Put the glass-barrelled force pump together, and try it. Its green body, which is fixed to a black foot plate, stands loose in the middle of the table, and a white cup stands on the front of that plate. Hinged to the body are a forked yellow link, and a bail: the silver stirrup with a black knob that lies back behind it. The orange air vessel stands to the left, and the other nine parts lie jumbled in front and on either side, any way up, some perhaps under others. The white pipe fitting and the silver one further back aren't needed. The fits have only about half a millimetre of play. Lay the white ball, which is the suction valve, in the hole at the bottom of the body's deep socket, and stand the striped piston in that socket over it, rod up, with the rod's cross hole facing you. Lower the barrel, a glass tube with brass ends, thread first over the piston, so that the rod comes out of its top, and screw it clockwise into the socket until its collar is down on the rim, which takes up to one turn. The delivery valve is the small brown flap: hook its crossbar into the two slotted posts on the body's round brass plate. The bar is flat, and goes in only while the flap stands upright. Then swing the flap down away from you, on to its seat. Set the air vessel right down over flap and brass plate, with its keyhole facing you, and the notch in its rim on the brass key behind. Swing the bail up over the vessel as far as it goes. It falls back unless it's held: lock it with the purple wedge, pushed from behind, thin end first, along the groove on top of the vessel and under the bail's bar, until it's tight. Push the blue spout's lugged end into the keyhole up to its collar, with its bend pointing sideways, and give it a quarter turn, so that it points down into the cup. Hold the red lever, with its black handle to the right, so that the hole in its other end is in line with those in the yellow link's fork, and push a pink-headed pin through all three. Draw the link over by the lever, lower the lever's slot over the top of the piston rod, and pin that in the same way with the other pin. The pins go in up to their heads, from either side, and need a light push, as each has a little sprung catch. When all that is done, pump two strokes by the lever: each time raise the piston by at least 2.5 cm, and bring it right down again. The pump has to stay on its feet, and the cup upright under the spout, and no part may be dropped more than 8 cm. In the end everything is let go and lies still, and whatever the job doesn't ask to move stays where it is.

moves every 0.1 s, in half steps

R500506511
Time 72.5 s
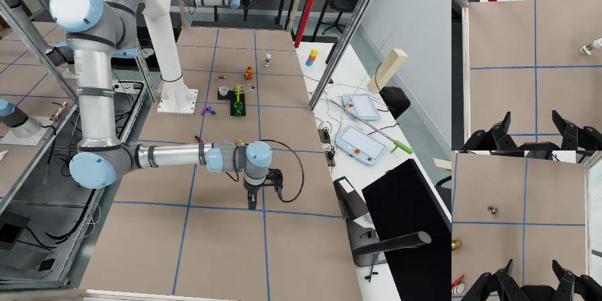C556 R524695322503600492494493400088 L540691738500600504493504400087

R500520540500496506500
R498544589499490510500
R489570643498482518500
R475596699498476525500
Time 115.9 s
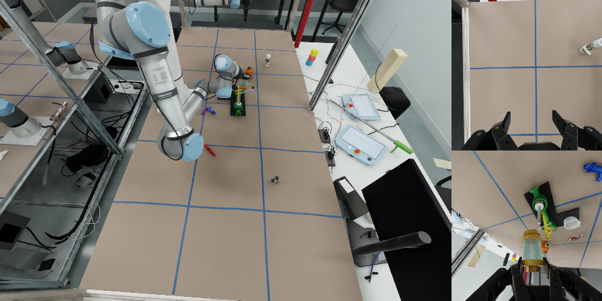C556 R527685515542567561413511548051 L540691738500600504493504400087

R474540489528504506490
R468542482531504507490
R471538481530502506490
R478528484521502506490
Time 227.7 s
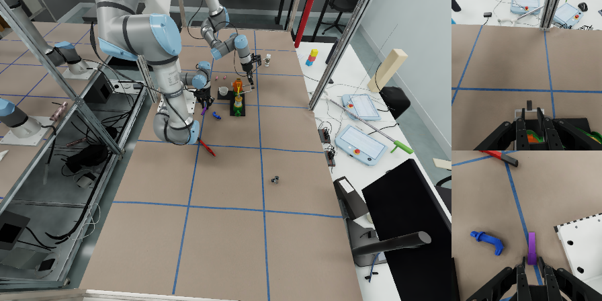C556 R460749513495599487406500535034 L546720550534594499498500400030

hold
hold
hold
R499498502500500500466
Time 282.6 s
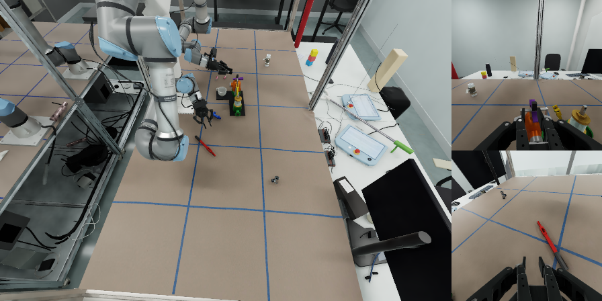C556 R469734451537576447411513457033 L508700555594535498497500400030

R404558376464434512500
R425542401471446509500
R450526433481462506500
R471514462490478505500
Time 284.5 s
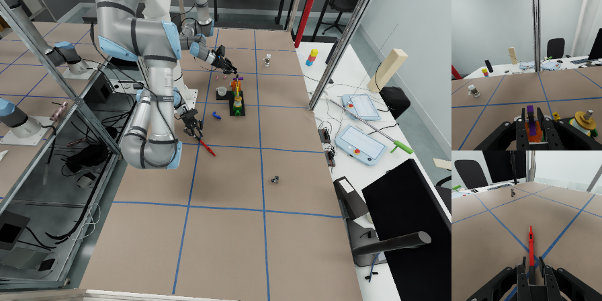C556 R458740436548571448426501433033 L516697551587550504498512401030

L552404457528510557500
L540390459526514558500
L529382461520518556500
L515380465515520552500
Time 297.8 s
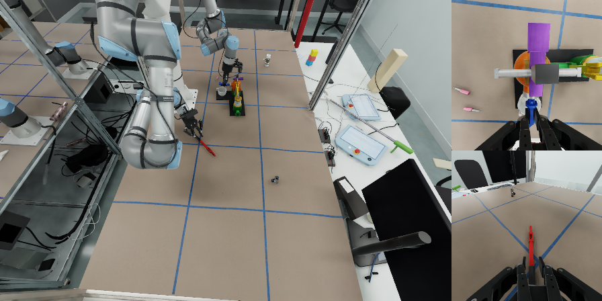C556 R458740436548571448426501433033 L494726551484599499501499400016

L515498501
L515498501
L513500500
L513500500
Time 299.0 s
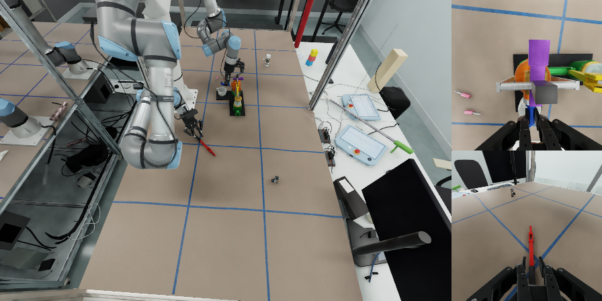C556 R458740436548571448426501433033 L497726551484599499501500400016

L509500499
L506498500
L504498499
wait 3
L496500499
L492500499
L487500500
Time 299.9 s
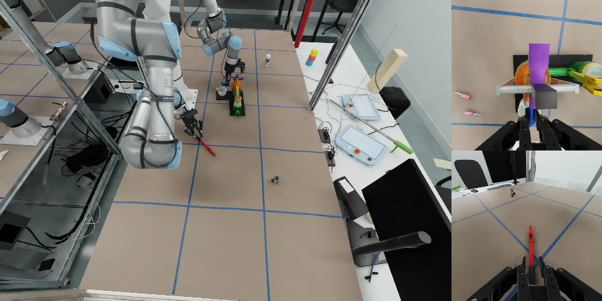C556 R458740436548571448426501433033 L498726551484599499502500400016

L483500500
L479500499
L479500499
L481500500
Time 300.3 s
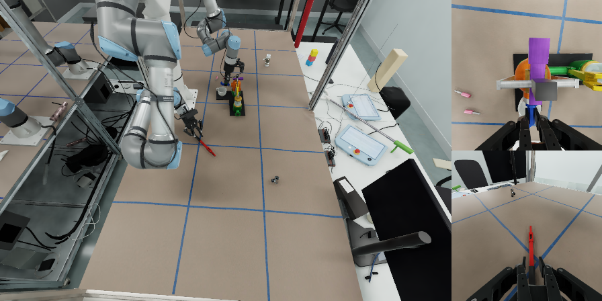C556 R458740436548571448426501433033 L496726551484599499502500400016

L483500500
L483500500
L483500500
L485500499
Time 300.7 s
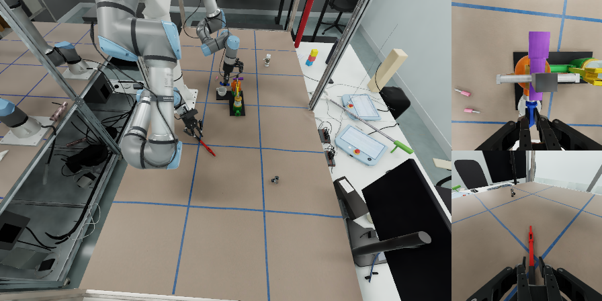C556 R458740436548571448426501433033 L495725551484599499502500400016

L485502499
L485502499
L485502499
L485502499
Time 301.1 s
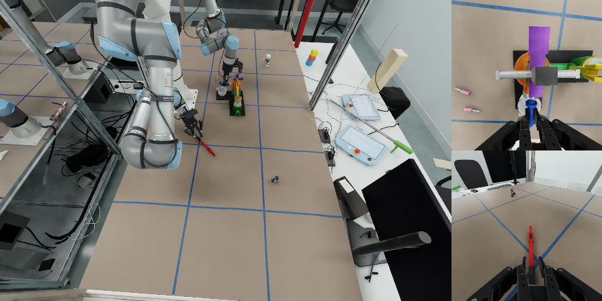C556 R458740436548571448426501433033 L494725551484599499502500400016

L485500501
L485500501
L487500502
L487502502
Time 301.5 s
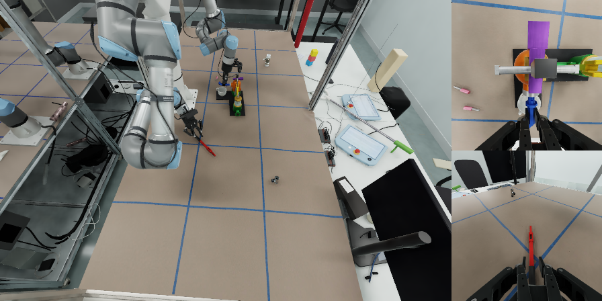C556 R458740436548571448426501433033 L493725551484599499502499400016

L487502502
L489502500
L491502501
L493502502
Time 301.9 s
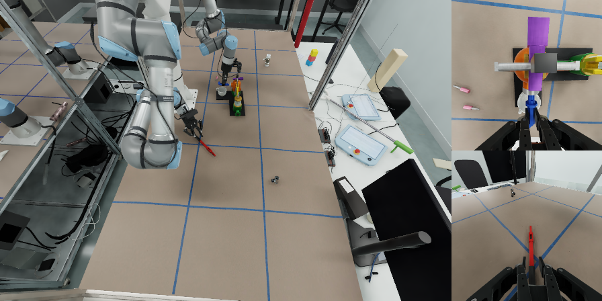C556 R458740436548571448426501433033 L492725551484599499502499400016

L493502502
L493502502
L495502502
L496502501
hold
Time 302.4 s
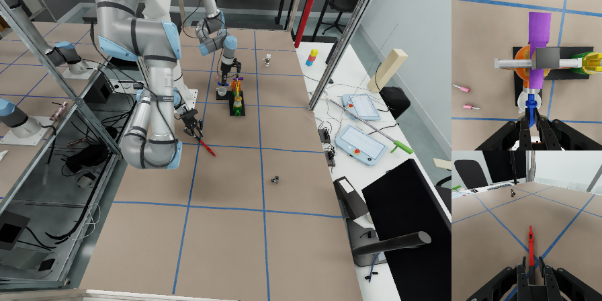C556 R458740436548571448426501433033 L491726551484599499501500400016

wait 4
L508500501499500496490
L513500500499500491490
L517500500500500489490
L517500500499500491490
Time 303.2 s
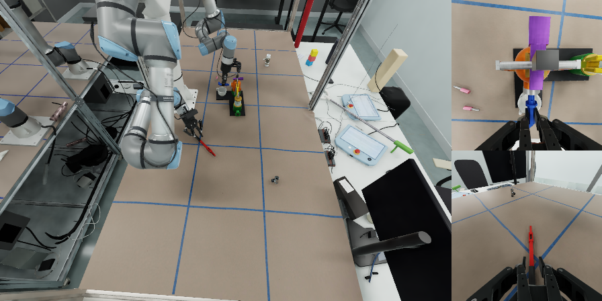C556 R458740436548571448426501433033 L492726551487599499501499400016

L517500500500500494490
L515500499
L513500500
L513500500
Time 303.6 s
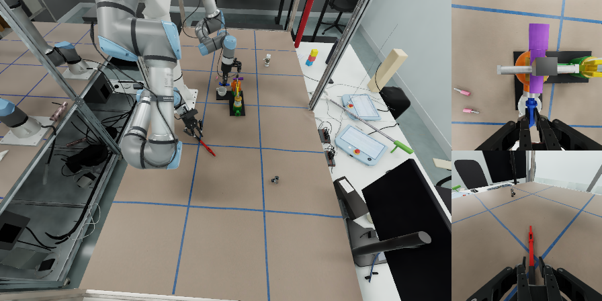C556 R458740436548571448426501433033 L494726551488599499501500400016

L515498499
L515498499
L513498498
L513498500
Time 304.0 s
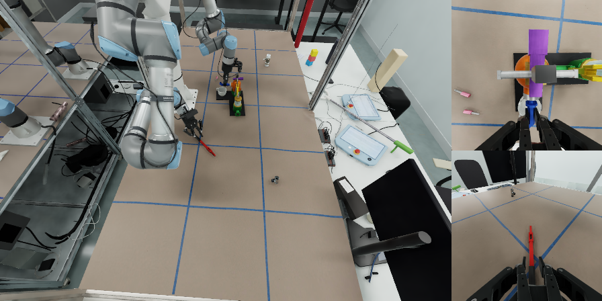C556 R458740436548571448426501433033 L495726551489599499501500400016

L511498500
L511498500
L513498500
L513498500
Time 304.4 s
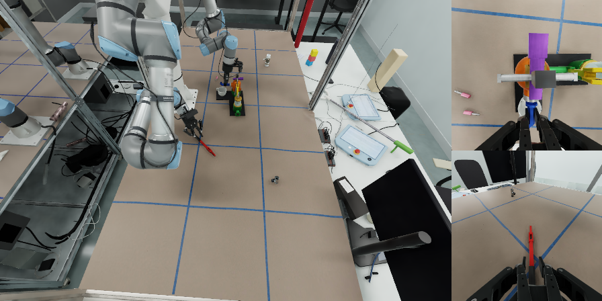C556 R458740436548571448426501433033 L496726551489599499501500400016

L513498500
L513498500
L513498500
L513498500
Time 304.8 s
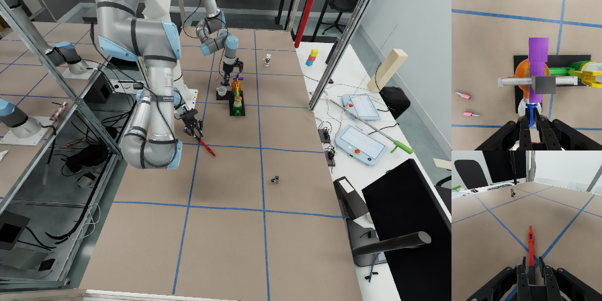C556 R458740436548571448426501433033 L497726551488599499501500400016

L513498500
L511498500
L509500499
L507500498
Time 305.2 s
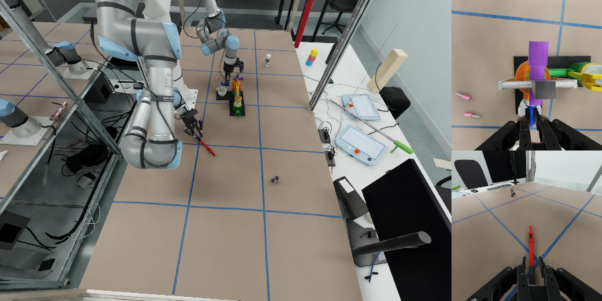C556 R458740436548571448426501433033 L498726551489599499501500400016

L504500499
hold
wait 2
L503498499487500500490
L503498499477500500490
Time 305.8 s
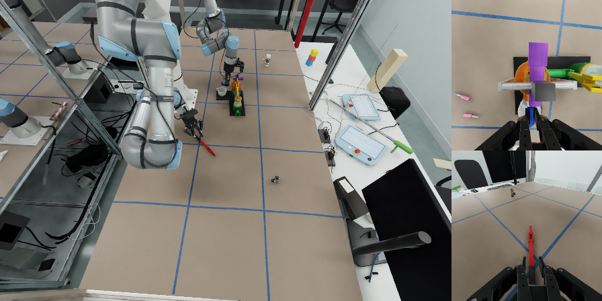C556 R458740436548571448426501433033 L498726551488599498501498400016

L503498499467500499490
L501498498460500498490
L501498498456500497490
L503498499454500498490
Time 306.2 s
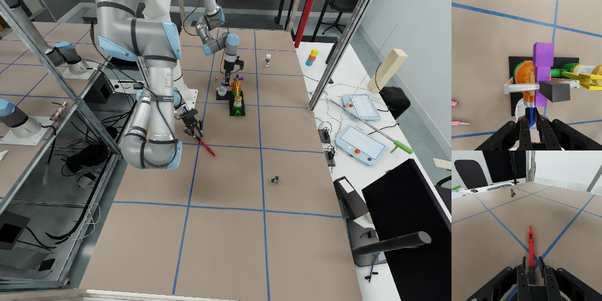C556 R458740436548571448426501433033 L498726551489598483501483401016

L502496501454500498490
L502496501452500498490
L502496501454500498490
L502496501454500498490
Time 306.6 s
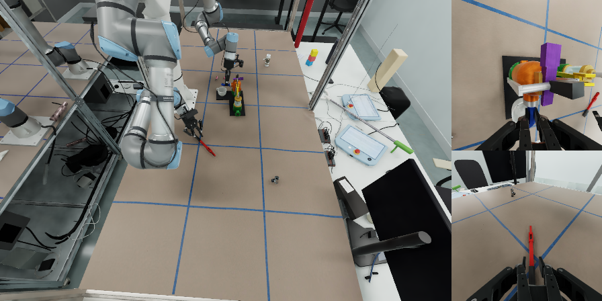C556 R458740436548571448426501433033 L498726550489593464501464407016

L502496501454500498490
L502496501453500500490
L502498501451500500490
L502498501451500500490
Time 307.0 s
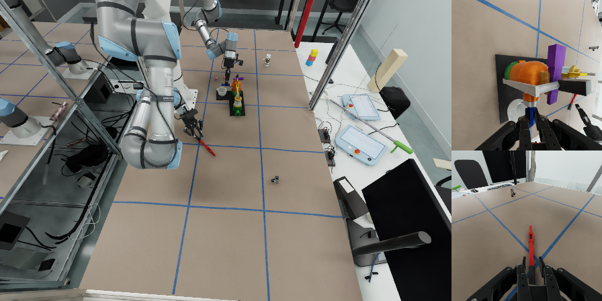C556 R458740436548571448426501433033 L498726550489584447501447415016

L499498502452500498490
L499496502454500498490
L499496502454500498490
L499498502454498498490
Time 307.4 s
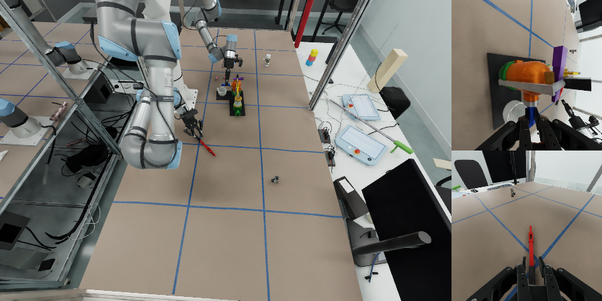C556 R458740436548571448426501433033 L498725550489574433501433426016

L499498502453500500490
L499498502453500500490
L499498502453500500490
L499498502453500500490
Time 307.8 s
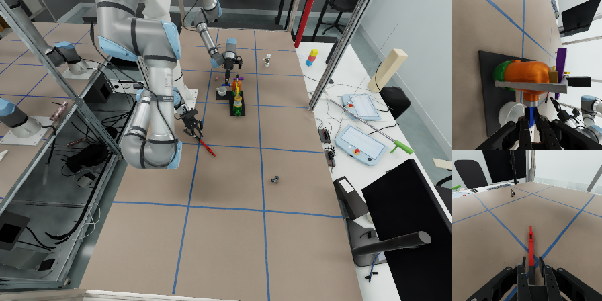C556 R458740436548571448426501433033 L498725550489557419500418443016

L499498502453498500490
L499498502453498500490
L499498502464498500517
L499500502477500500517
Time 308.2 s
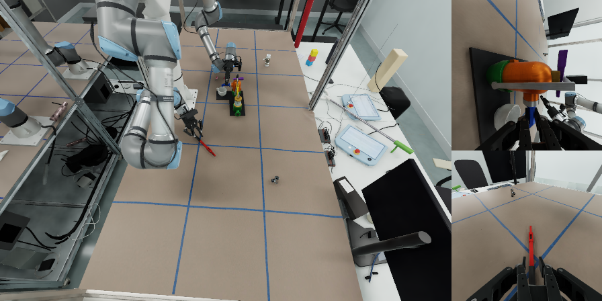C556 R458740436548571448426501433033 L498725550490541409500409458016

L499500502487500500517
L500500500494500500517
L497500501497500501512
hold
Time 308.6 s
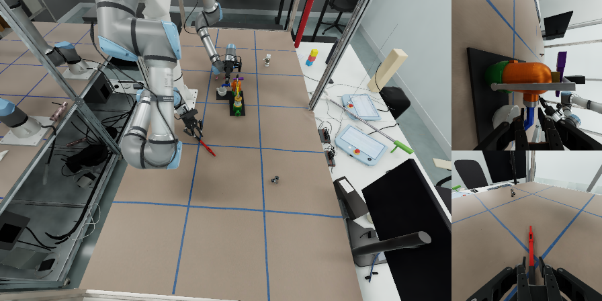C556 R458740436548571448426501433033 L499725550490537408500407462033

hold
hold
hold
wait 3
L500500500515500499500
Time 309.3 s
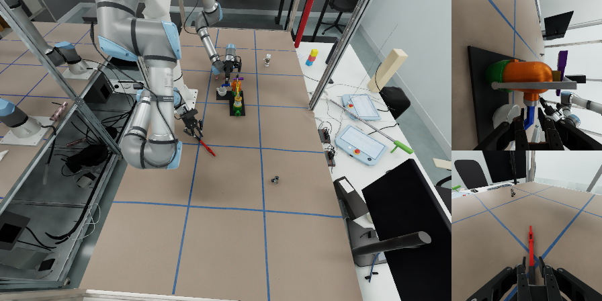C556 R458740436548571448426501433033 L498725550490538408501407462033

L500502500530500500500
L500502500542500500500
L504500501553500500500
L503500503558500499500
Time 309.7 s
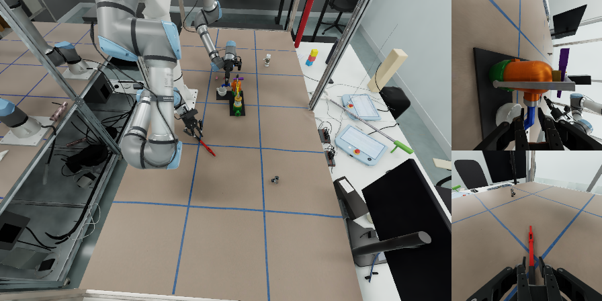C556 R458740436548571448426501433033 L498725550490549413501413451033

L503500503559500500500
L501500504561500501500
L500498506561500501500
L500498506561500501500
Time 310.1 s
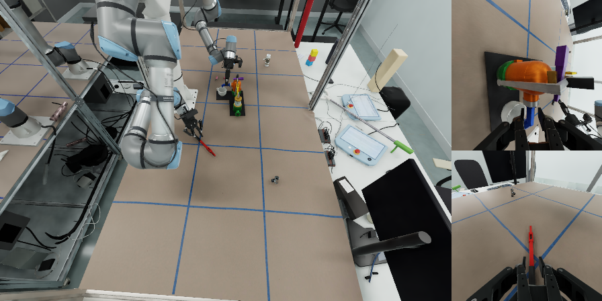C556 R458740436548571448426501433033 L498726550490571431501430428033

L502498507561500501500
L502498507563500501500
L501496504563500501500
L501496504547500500467
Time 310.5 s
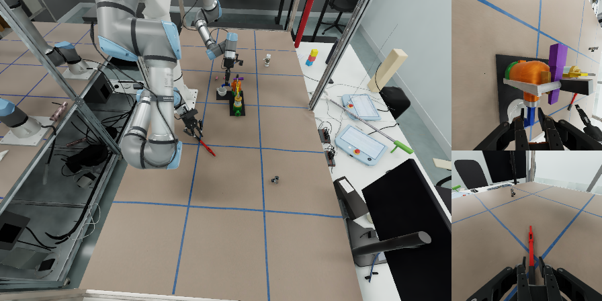C556 R458740436548571448426501433033 L498726550490587451502451413033

L501496504532500501467
L499498502517500500467
L500498500508500501490
L501498498504500499479
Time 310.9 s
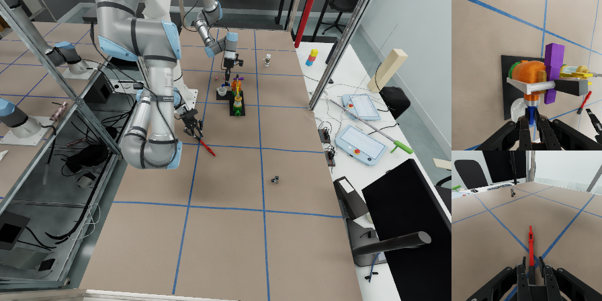C556 R458740436548571448426501433033 L498726551489591460502460408016

L501500498502500501484
L501500498500500500484
L501500498500502500484
hold
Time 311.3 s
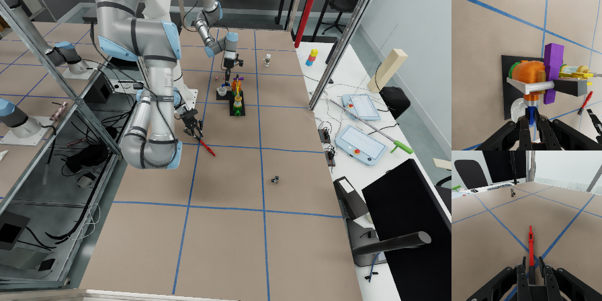C556 R458740436548571448426501433033 L498726551489592461502461408016

hold
hold
hold
L500500500487500500490
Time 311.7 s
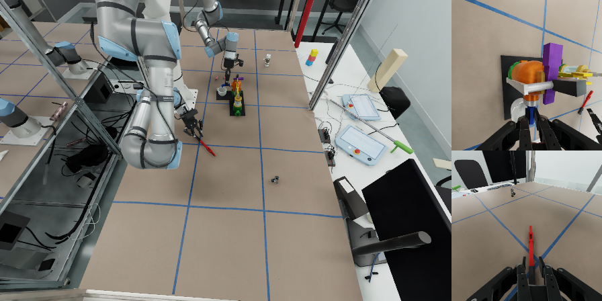C556 R458740436548571448426501433033 L498726551489592461501461408016

L500498500477500500490
L500498500467498499490
L500498500460498500490
L500498500456500499490
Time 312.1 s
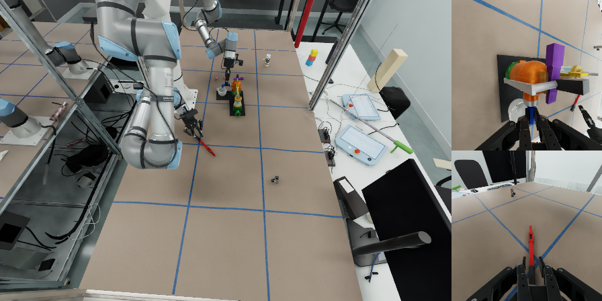C556 R458740436548571448426501433033 L498726550489587453501452412016

L502498501453500500490
L501498503453500500490
L501498503453500500490
L501498503464500500517
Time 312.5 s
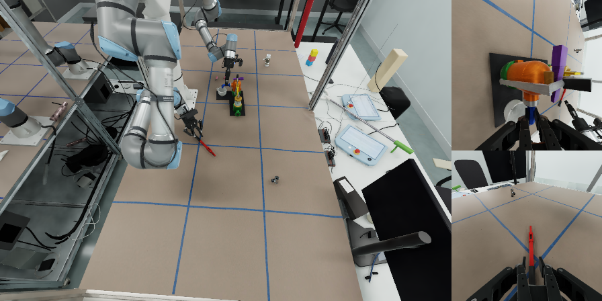C556 R458740436548571448426501433033 L498725550489575435501435424016

L501498503475500499517
L501498503485498499517
L501500503492498499517
L501502503498498499512
